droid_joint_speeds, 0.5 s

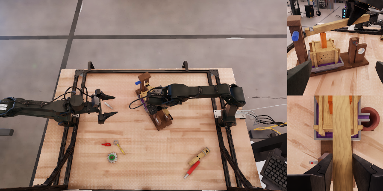R joints -1 107 97 -70 18 58, 58 -72 185, 31 17 -94, 49 -87 0, 20. L joints 5 39 13 12 -8 -2, 45 172 198, 21 -95 -22, -98 -21 -1, 79. Camera -298 5 1043, 43 1 -90, 1 -100 -1

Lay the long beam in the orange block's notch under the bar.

[-0.02, 0.01, -0.03, 0.05, 0.00, -0.02, 0.92, 0.00, 0.00, 0.00, 0.00, 0.00, 0.00, 0.01]
